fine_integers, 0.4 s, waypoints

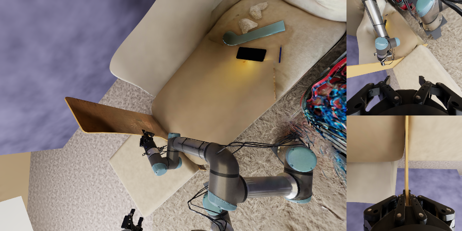R 573 411 247, 91 17 -37, -18 98 0, 8. L 163 597 395, 60 -28 -75, -68 32 -66, 88. Camera 231 -167 1207, 29 32 -90, -50 -75 -42
57349,41130,24676,-1793,19481,1221,846,16275,59720,39511,-14178,22206,-8326,8760

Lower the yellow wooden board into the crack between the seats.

57340,41032,23338,-1806,19507,1219,0,16286,59720,39513,-14175,22206,-8328,8745
